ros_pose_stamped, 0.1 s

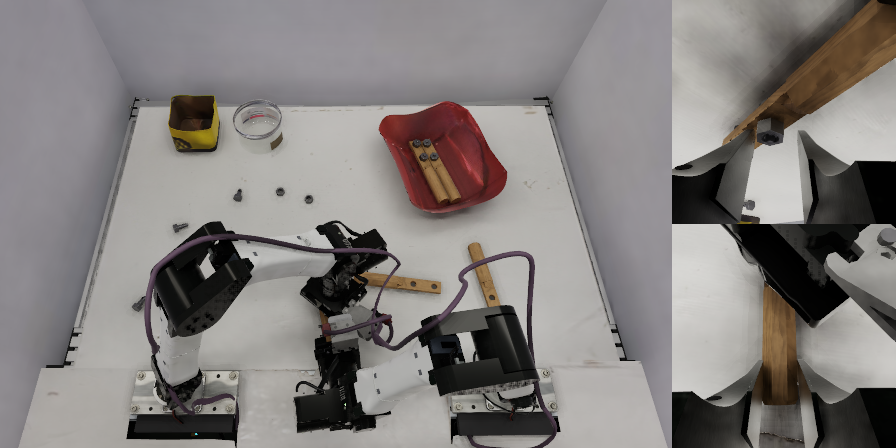R 90 21 21, 88 19 -43, 20 -98 -1, 27. L 199 48 33, 0 3 -100, -77 64 1, 38. Camera -164 18 978, 49 0 -87, -1 -100 0
right_pose: {position: {x: 0.0899, y: 0.0209, z: 0.0208}, orientation: {x: -0.842, y: -0.085, z: -0.529, w: 0.058}}
right_gripper: {position: 0.0273}
left_pose: {position: {x: 0.1986, y: 0.0481, z: 0.0325}, orientation: {x: -0.422, y: 0.906, z: 0.011, w: 0.008}}
left_gripper: {position: 0.0376}

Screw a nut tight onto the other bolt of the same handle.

right_pose: {position: {x: 0.0899, y: 0.0211, z: 0.0210}, orientation: {x: -0.842, y: -0.085, z: -0.529, w: 0.058}}
right_gripper: {position: 0.0000}
left_pose: {position: {x: 0.1976, y: 0.0455, z: 0.0628}, orientation: {x: -0.452, y: 0.892, z: 0.006, w: 0.000}}
left_gripper: {position: 0.0386}
